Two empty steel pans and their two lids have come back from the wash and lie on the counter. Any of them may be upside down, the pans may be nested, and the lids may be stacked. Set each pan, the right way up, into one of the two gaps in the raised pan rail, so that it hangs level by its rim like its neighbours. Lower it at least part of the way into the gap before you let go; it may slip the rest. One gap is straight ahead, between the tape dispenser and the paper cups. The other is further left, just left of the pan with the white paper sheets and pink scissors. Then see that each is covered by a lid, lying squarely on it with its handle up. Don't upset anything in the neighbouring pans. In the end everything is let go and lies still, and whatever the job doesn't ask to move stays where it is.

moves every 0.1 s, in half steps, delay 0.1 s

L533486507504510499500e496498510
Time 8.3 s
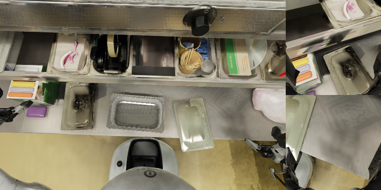C575 R615647254467558575592503538120e599651144 L396613284540523589591495460121e396654186

L613448512513538493500e489492534
L705406504521568487500e478484563
L750388472522586485500e473474580
L742398434518590487500e473468580
L691422418513576490500e478466565
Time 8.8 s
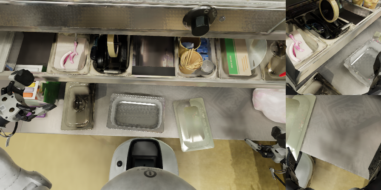C575 R615647254467558575592503538120e599651144 L443592277585504553553496415121e392650196

L618456436506548494500e485476541
L548484471501520499500e493488519
L511496494
hold
hold
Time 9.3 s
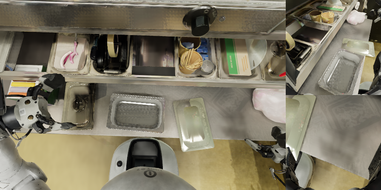C575 R615647254467558575592503538120e600650144 L458587269594500534534497406121e390647203

hold
R493500510
R486498520501496499500
R482496527503494497500e522472491
R482498527e527466487
R482506522499496499500
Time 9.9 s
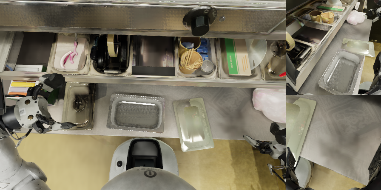C575 R613646259466557575592502540120e603648145 L458586269594500534534497406121e389646203

R481502523500494497500
R482498524501494499500
R485498521e517488505
R485500521503496497500e516488504
R482504522501494496500
